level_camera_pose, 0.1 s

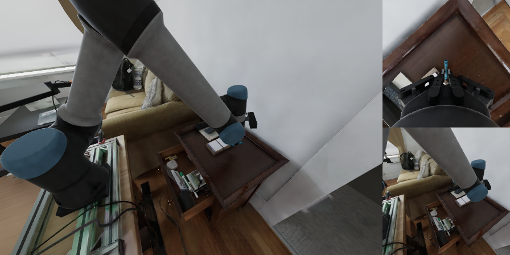R 229 473 439, 19 98 -2, -21 2 -98, 8. Camera 547, -2 64 77, 100 3 0
R557618360519598498479502402008

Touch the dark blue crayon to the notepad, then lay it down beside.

R561620356492600504477502403000
